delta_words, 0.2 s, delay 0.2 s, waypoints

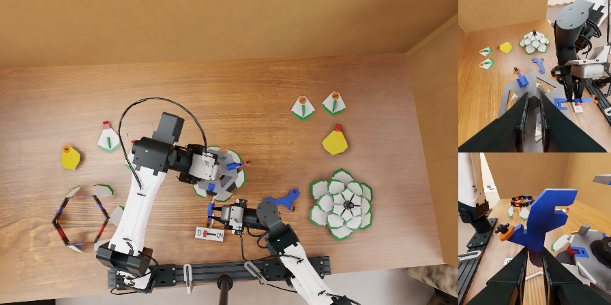R -32 967 -63, -95 28 13, 14 3 99, 19. L -28 863 57, 76 63 -18, -24 0 -97, 16. Camera 1115, 1 99 12, 100 -1 0

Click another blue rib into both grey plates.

R left 9 up 28 away 5 tipaway 4 cw 1 tipleft 3 close 19 L right 0 tipaway 1 close 16
